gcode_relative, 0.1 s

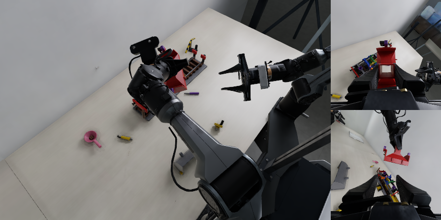R 242 -67 249, 68 72 -11, 65 -54 53, 50. L 394 72 326, 36 -72 -59, -66 -65 39, 34. Camera 103 413 797, 34 -40 -85, -76 -65 0

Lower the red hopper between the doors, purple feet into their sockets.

T1 G91 G1 X0.1 Y-0.3 Z-0.2 A0.0 B0.0 C0.0 S50.1
T2 G91 G1 X-10.1 Y-9.2 Z3.9 A-2.0 B-0.4 C-0.9 S0.0
